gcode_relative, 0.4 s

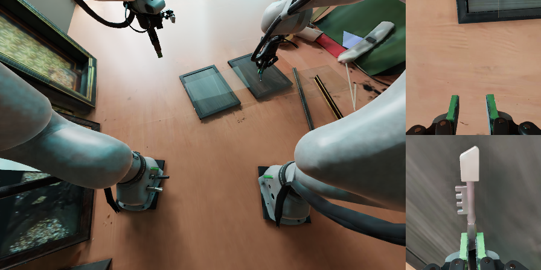R 639 -281 46, -14 3 -99, -5 -100 -2, 12. L 559 286 202, 0 0 -100, -90 -43 0, 34. Camera -61 6 600, 41 6 -91, 7 -100 -3

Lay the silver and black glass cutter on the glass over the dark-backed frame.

T1 G91 G1 X0.2 Y0.1 Z-0.1 A0.0 B0.0 C0.0 S0.0
